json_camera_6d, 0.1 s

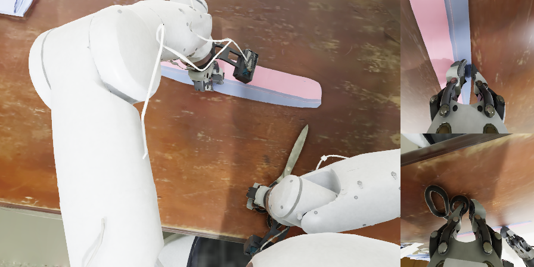R 133 151 835, -18 14 97, -91 -39 -11, 10. L 25 -120 892, 24 32 92, -26 93 -26, 8. Camera 850, 7 -25 -97
{"right": {"position": [0.133, 0.151, 0.835], "rotation": [-0.366, 0.909, -0.201, -0.913, -0.393, -0.111], "gripper": 0.010}, "left": {"position": [0.025, -0.120, 0.892], "rotation": [0.935, 0.179, -0.306, -0.263, 0.929, -0.261], "gripper": 0.008}}

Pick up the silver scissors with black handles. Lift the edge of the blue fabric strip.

{"right": {"position": [0.134, 0.152, 0.833], "rotation": [-0.363, 0.911, -0.195, -0.916, -0.388, -0.107], "gripper": 0.000}, "left": {"position": [0.024, -0.120, 0.892], "rotation": [0.936, 0.182, -0.302, -0.265, 0.928, -0.261], "gripper": 0.000}}
